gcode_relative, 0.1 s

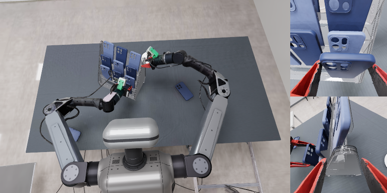R 586 -73 288, 24 80 -55, 83 -46 -31, 51. L 480 58 206, 71 -38 -59, -47 -88 0, 71. Camera 79 -44 1141, 32 -2 -95, -8 -100 -1

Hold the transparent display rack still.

T1 G91 G1 X0.0 Y0.0 Z0.0 A0.0 B0.0 C0.0 S38.4
T2 G91 G1 X1.2 Y-2.3 Z-9.8 A0.0 B0.8 C-0.6 S57.6
